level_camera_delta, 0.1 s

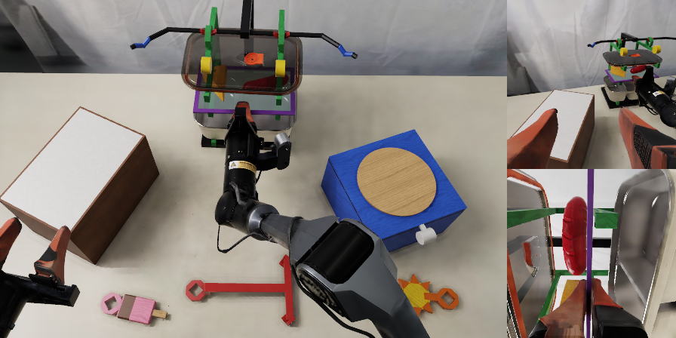R -15 691 537, 3 1 100, 1 100 -1, 4. L -273 529 214, 19 18 97, 98 2 -19, 59. Camera 849, 0 86 50, 100 0 0

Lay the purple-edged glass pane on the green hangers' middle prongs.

R503492511501502502496 L500500500500500500501
